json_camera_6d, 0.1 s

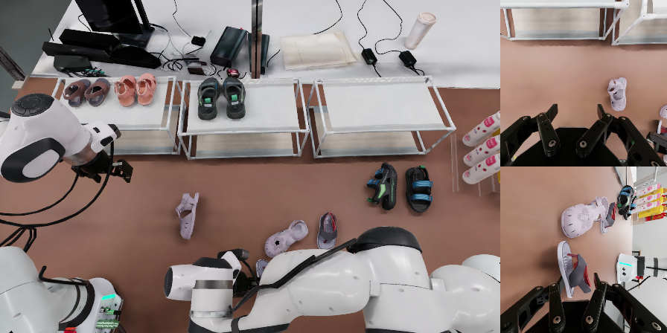R 58 385 882, 75 25 62, 67 -34 -67, 64. L -419 42 834, 1 46 89, 100 -1 0, 83. Camera 1012, 0 -46 -89
{"right": {"position": [0.058, 0.385, 0.882], "rotation": [-0.037, -0.907, 0.420, 0.665, -0.336, -0.667], "gripper": 0.064}, "left": {"position": [-0.419, 0.042, 0.834], "rotation": [-0.006, -0.889, 0.458, 1.000, -0.009, -0.004], "gripper": 0.083}}

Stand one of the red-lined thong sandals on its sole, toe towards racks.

{"right": {"position": [0.021, 0.385, 0.879], "rotation": [-0.036, -0.907, 0.420, 0.679, -0.330, -0.656], "gripper": 0.064}, "left": {"position": [-0.419, 0.042, 0.834], "rotation": [-0.005, -0.889, 0.458, 1.000, -0.007, -0.003], "gripper": 0.084}}
